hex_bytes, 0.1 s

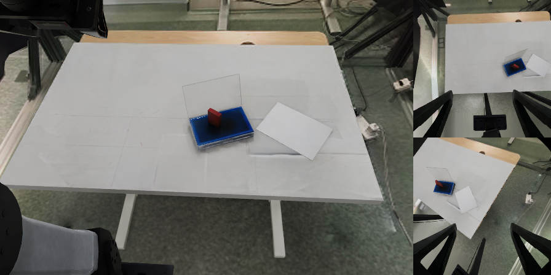R 378 314 383, -40 81 43, 86 16 48, 98. L -204 232 370, 4 87 49, 100 0 -8, 98. Camera 546, -2 80 60, 100 3 0

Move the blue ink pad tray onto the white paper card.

81B7D38878738067A4000800800800800800800000
